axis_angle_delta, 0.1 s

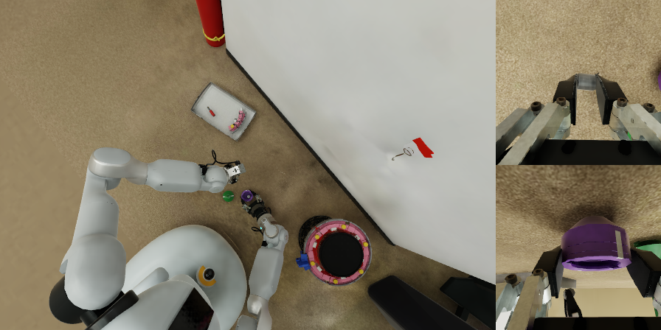R 328 112 24, 4 71 -70, -100 6 0, 58. L 370 228 68, 27 -8 -96, -31 -95 -1, 22. Camera 382 164 1267, 4 5 -100, 76 -65 0

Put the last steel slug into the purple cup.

right position: 0.0 0.0 0.0; rotation: 0.95 0.06 0.31 0.1; gripper: 4.5
left position: -0.3 -2.7 0.4; rotation: -0.12 -0.16 -0.98 7.4; gripper: 0.0
